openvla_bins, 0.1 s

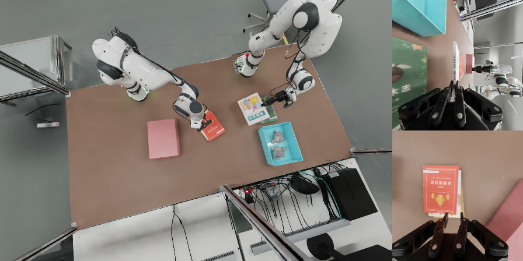R 17 -71 1067, 6 15 99, -79 61 -5, 34. L 535 -205 1074, -86 42 29, -36 -11 -93, 7. Camera 1167, 0 -20 -98

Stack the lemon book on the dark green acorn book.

128 129 128 128 128 128 101 142 126 131 128 129 131 0
